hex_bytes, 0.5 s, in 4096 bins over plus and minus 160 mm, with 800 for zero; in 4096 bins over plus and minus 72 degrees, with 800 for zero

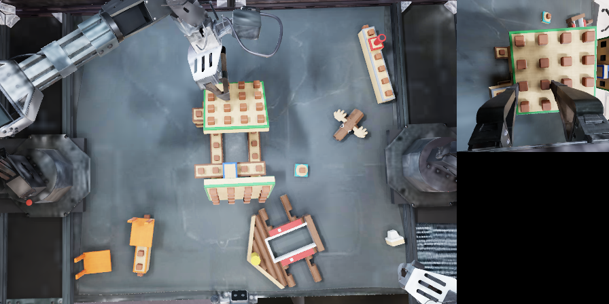R 365 666 -199, 0 100 -1, 88 -1 -48, 58. L -12 675 177, 42 78 -46, 4 -53 -85, 45. Camera 856, -1 100 7, 100 1 0

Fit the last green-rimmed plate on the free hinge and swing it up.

8008008008008008001B48187757CC689800757FFF
